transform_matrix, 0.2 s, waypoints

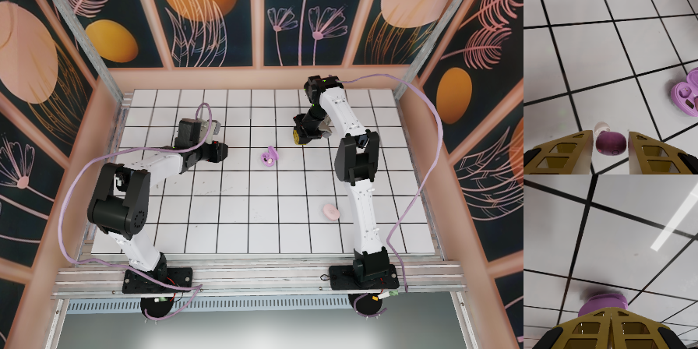R 449 -137 79, -14 36 -92, -94 -34 1, 0. L 416 131 90, 55 -48 -68, -37 -87 32, 20. Camera -164 1 953, 48 -1 -88, -2 -100 0
right matrix: 0.307 -0.941 -0.144 0.449 -0.869 -0.339 0.360 -0.137 -0.387 0.014 -0.922 0.079; gripper: 0.000
left matrix: 0.747 -0.369 0.553 0.416 -0.076 -0.874 -0.481 0.131 0.661 0.317 -0.680 0.090; gripper: 0.020

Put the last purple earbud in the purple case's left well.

right matrix: 0.308 -0.941 -0.142 0.449 -0.869 -0.339 0.360 -0.137 -0.386 0.012 -0.922 0.079
left matrix: 0.885 -0.156 0.439 0.410 0.064 -0.892 -0.447 0.106 0.462 0.424 -0.779 0.096; gripper: 0.016
